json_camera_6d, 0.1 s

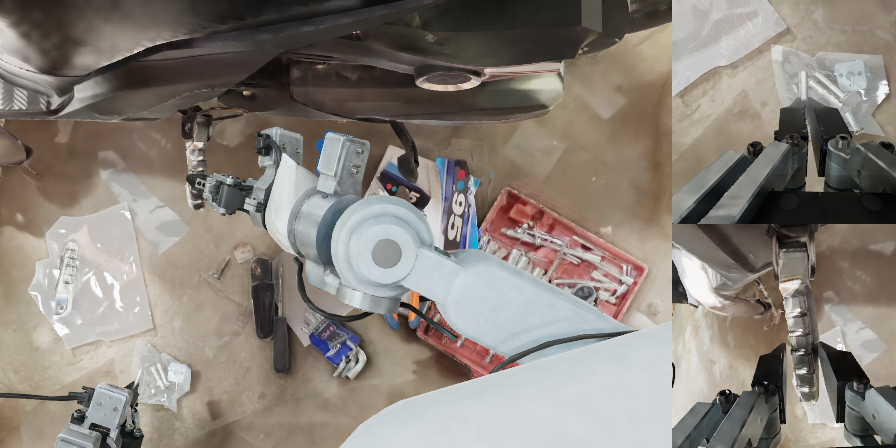R -157 -50 987, -68 -24 70, 70 9 71, 22. L -273 221 1152, 12 -37 92, 95 30 0, 5. Camera 1217, 0 -27 -96
{"right": {"position": [-0.157, -0.050, 0.987], "rotation": [0.230, -0.968, -0.103, 0.698, 0.090, 0.710], "gripper": 0.022}, "left": {"position": [-0.273, 0.221, 1.152], "rotation": [0.279, -0.877, -0.392, 0.953, 0.303, 0.001], "gripper": 0.005}}

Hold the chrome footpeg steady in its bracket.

{"right": {"position": [-0.156, -0.051, 0.987], "rotation": [0.228, -0.968, -0.105, 0.699, 0.088, 0.709], "gripper": 0.010}, "left": {"position": [-0.269, 0.192, 1.118], "rotation": [0.460, -0.778, -0.428, 0.883, 0.451, 0.129], "gripper": 0.000}}
